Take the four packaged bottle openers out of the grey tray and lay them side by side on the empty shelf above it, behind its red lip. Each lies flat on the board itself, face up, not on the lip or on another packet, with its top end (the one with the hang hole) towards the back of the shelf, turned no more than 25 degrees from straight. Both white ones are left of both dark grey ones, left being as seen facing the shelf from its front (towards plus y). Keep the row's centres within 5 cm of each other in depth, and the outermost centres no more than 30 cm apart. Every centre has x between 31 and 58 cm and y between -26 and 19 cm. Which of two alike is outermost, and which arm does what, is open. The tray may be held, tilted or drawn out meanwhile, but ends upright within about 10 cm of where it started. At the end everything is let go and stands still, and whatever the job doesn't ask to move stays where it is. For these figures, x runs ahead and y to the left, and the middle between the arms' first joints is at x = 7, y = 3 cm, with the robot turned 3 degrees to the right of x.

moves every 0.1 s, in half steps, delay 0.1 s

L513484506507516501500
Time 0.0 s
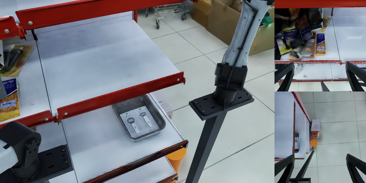C544 R586568469482589541591500540098 L411588347467555577591499541098

L525468510513530500500
L533458517517544498491
L536452522522552495491
L540464527518554494486
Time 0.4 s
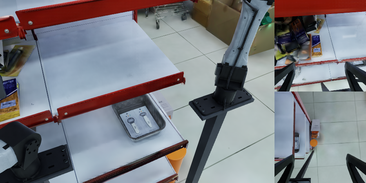C544 R586568469482589541591500540098 L416584349482552584597497523090

L540476530514550493490
L550496533508544496486
L556510536505538497491
L550518533504526498495
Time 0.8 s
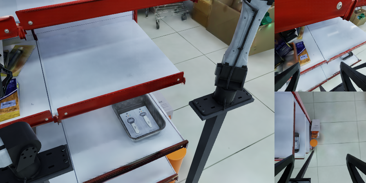C544 R586568469482589541591500540098 L424584354508550586600497492073

L554526532503518500490
L557528534504510501490
L566534536504508501495
L556522530504506498500
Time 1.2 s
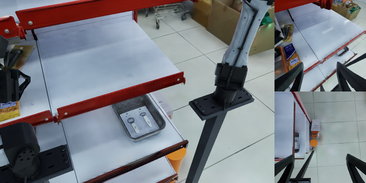C544 R586568469482589541591500540098 L433592359515553584598500483063

L561520529503506500491
L567522532500506500491
L576536537499504502495
L564526529
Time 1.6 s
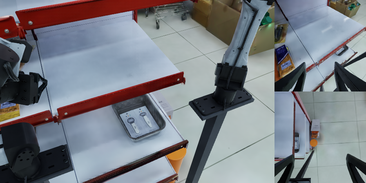C544 R586568469482589541591500540098 L443599363515556581598505479055

L564524529499500494491
L564524532499498492491
L570536537498494493495
L560530531498496493500
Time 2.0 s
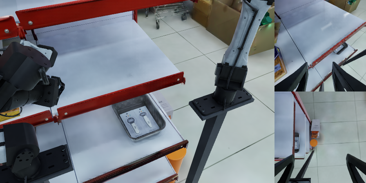C544 R586568469482589541591500540098 L451605367514559580597506478047

L562528528499492489500
L565530528499490486500
L570542529497488487500
L570548529499486489500
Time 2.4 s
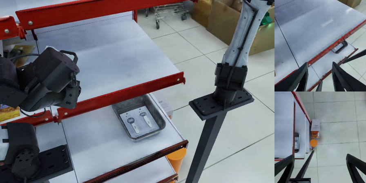C544 R586568469482589541591500540098 L460612370511563577598507480047

L571546527501484486500
L562536525504484485500
L559536523506482484500
L558542521507480485500
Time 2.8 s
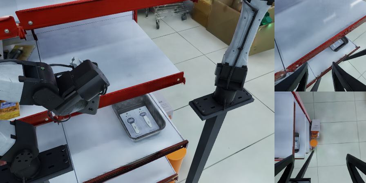C544 R586568469482589541591500540098 L469623372506568573599508485047

L550534518507482485500
L550538518509482486500
L554536519510480485500
L553532518510482488500
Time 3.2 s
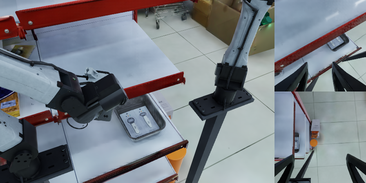C544 R586568469482589541591500540098 L476633373501569572599508492047

L557534519510482485500
L560534521513482485500
L557534519511484486500
L557542519510484490500
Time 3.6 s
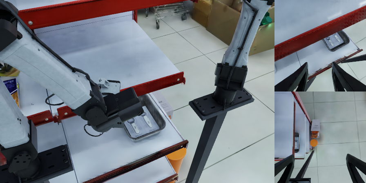C544 R586568469482589541591500540098 L483643374497569572600507498047

L557544519512484489500
L556550517510486490500
L551558516509486492500
L547560518509486495500
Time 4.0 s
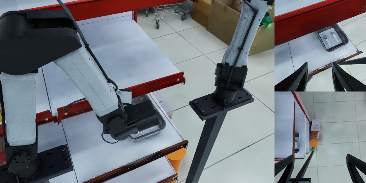C544 R586568469482589541591500540098 L492655376493569572600504505047

L549562519509484495500
L535544514508488496500
L530544514508488496500
L529550516508488499500
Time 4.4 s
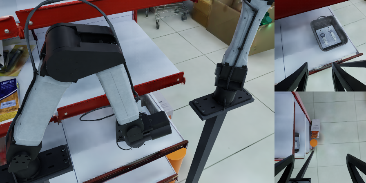C544 R586568469482589541591500540098 L499664378491569572599502510047

L533566519507486501500
L521554515506488502500
L519552521505488504500
L521554525505486504500
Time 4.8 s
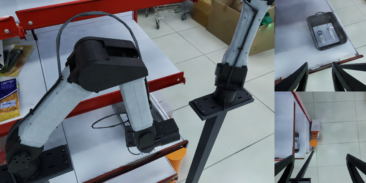C544 R586568469482589541591500540098 L507675380490569572599499516047

L526568532503484505500
L507556524502486507500
L498552534500482510500
L500550541497480510500
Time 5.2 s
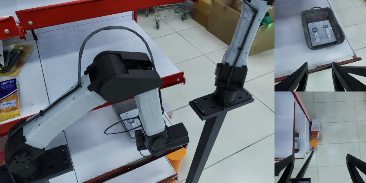C544 R586568469482589541591500540098 L513684385486569571597497522047

L512558551495478509500
L501558558492478509500
L489558561488478511500
L482554560488478511500
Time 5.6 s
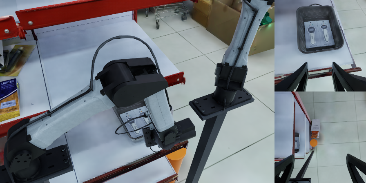C544 R586568469482589541591500540098 L519692396480570568594495533047

L479542542488484511500
L470538530490490512500
L464536522491494514500
L465538523493496512500
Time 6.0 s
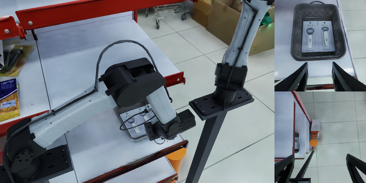C544 R586568469482589541591500540098 L519696402477572565592495539047

L464536525493496512500
L469530521493498512500
L476524517494500511500
L480522512495500509500
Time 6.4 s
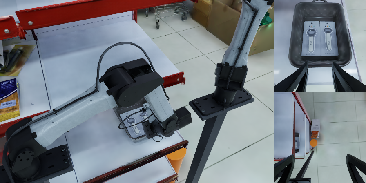C544 R586568469482589541591500540098 L517699406474573564591496541047

L478522511495500509500
L478524511495500509500
L479524513495500509500
L480522509495500509500
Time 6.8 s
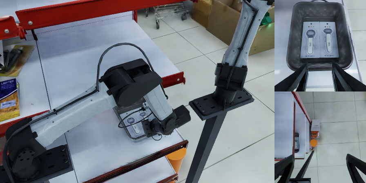C544 R586568469482589541591500540098 L516701408474573563591497541047

L481518505496500507500
L482516500496500507500
L481514498496500507500
L481514498498500509500
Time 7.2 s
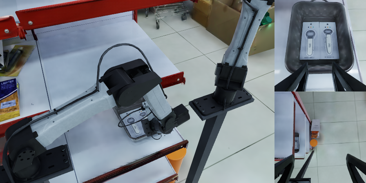C544 R586568469482589541591500540098 L516701409474573563591497541047

L481514498497500510500
L481512498498500509500
L486506499498500506500
L490500500
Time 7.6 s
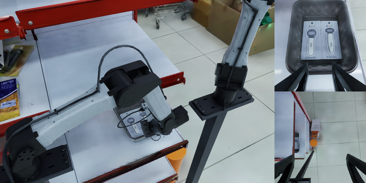C544 R586568469482589541591500540098 L514703409472574562591499541047

L493498499
L497498497
L497498497
hold
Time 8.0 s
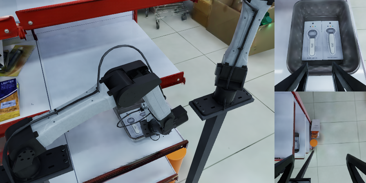C544 R586568469482589541591500540098 L514703409472574561591501541047

hold
hold
L502496501
L503496503
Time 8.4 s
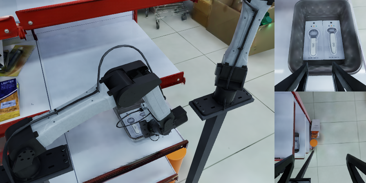C544 R586568469482589541591500540098 L513703409471574561591501541047

L503496503
L503496503
L508510528506502499500
L514522555510504498500
L517532574511504496500
L509546580511506496500
L507550576510506498500
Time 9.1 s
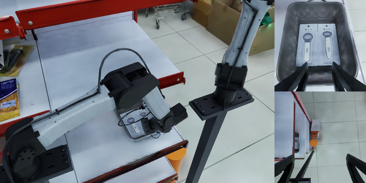C544 R586568469482589541591500540098 L515707417473572564592499540047

L511550569510508498500
L512536549508506499500
L510530539506506499500
L507528532504504498500
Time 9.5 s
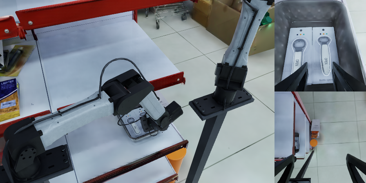C544 R586568469482589541591500540098 L515714425474570567592498538047

L506530531504504498500
L498530527
L496528520
L500524518
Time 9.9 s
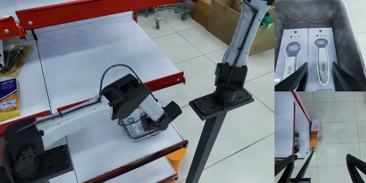C544 R586568469482589541591500540098 L515718429475569568593498537047

L504520517
L504520517
L499522514503500497500
L497522510
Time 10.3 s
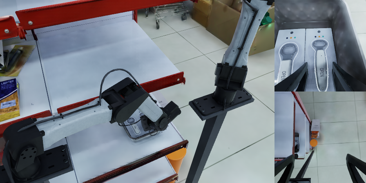C544 R586568469482589541591500540098 L516720431476569569593496536047

L496518507
L501512506
L502506507
L503504505
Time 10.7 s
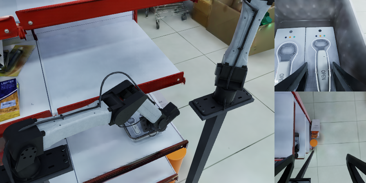C544 R586568469482589541591500540098 L515722431475569568593497537047

L502504507
L503504505
L502504504
L500506503
L500504500
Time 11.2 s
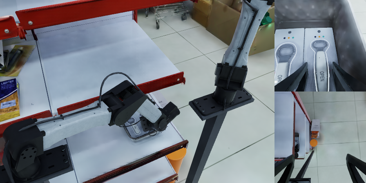C544 R586568469482589541591500540098 L515722432476568569593496537047

hold
hold
hold
hold
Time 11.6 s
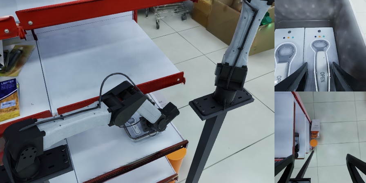C544 R586568469482589541591500540098 L515722432476568569593495537047

hold
hold
hold
L500500500497502500462
L500500500497502500462
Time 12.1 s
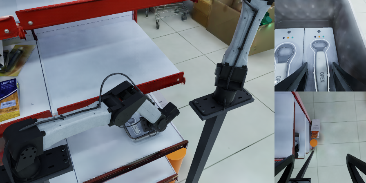C544 R586568469482589541591500540098 L515722432476568569593495537029

L501500498498502499480
L500500500498500499486
L501500498497500500486
L501500498497500500486
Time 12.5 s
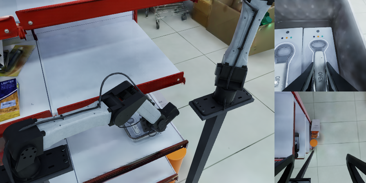C544 R586568469482589541591500540098 L515722432477568570593495536024

L511486506500500497490
L520470514502500494490
L517444504500500500490
L515418494495500506490
L516392474498500509490
L529372467503500505490
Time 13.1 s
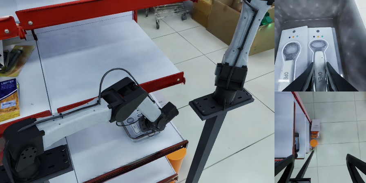C544 R586568469482589541591500540098 L511719429472571565593503536024

L534392481508498499490
L538424495511500496490
L526456506513498497490
L509474505510498500490
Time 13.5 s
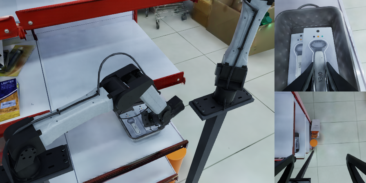C544 R586568469482589541591500540098 L516708425474572565594503535024

L508476506510496500490
L509474508511496499490
L510474510511498499490
L510476510508498499490
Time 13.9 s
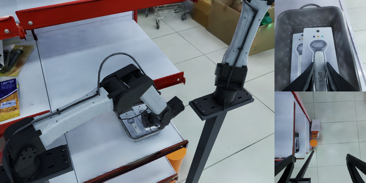C544 R586568469482589541591500540098 L514708425472570565593504536024

L511478509507500498490
L514482509505500497490
L513486506
L509494502
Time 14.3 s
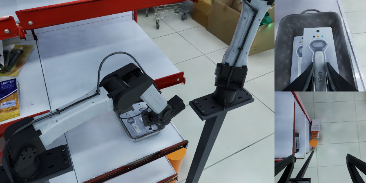C544 R586568469482589541591500540098 L515705426472569567593502537024

L504500501
hold
hold
hold
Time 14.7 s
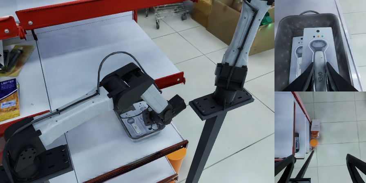C544 R586568469482589541591500540098 L516705426472568567593502537024

hold
L485494475
L471486450
L472486452
L483478448
L486476445505500494490
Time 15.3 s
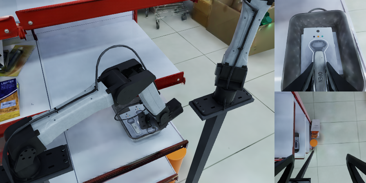C544 R586568469482589541591500540098 L511703419472569566593504536024

L472476433
L476474428
L477474427
L477472424
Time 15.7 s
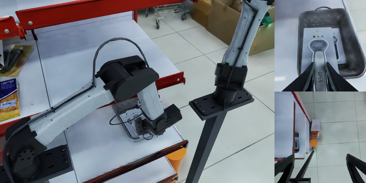C544 R586568469482589541591500540098 L507698407473569567594503535024

L482480444
L483480442
L480478437
L474472422
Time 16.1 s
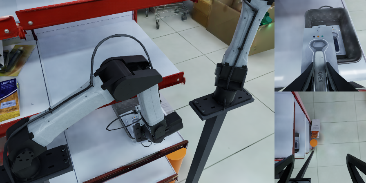C544 R586568469482589541591500540098 L506693396475569568594499535024

L478480435
L480476437499498504490
L475472433499498507490
L469464421498498509490
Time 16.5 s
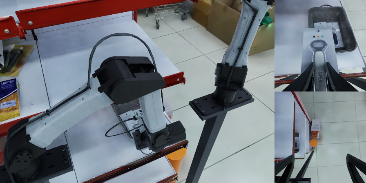C544 R586568469482589541591500540098 L507689387477569569594498534024

L474472437498498509490
L476454428498498509490
L472434420500496510490
L469404418498496512490
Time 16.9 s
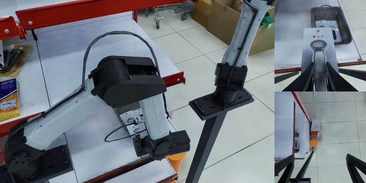C544 R586568469482589541591500540098 L508679374479569570594496532024

L474382422498496512490
L464372442499494514490
L451370459499494520490
L435372475498494524490
